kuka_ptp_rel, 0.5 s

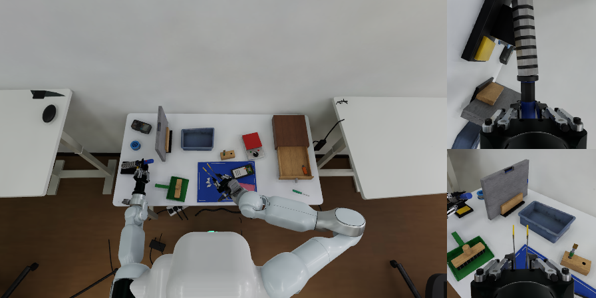R joints 2 31 -64 127 83 -20 34, 444 -30 211, 60 50 -63, 64 -77 0, 23. L joints 72 -71 -34 -81 -133 16 12, 569 354 114, 100 -5 0, 2 44 90, 22. Camera 77 -47 1375, 40 -2 -91, -3 -100 2

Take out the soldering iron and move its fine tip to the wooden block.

R: GRIP(20.3)
L: PTP_REL {A1 2.38, A2 -4.08, A3 3.01, A4 -10.26, A5 3.21, A6 -8.29, A7 -3.33}
L: GRIP(0.0)
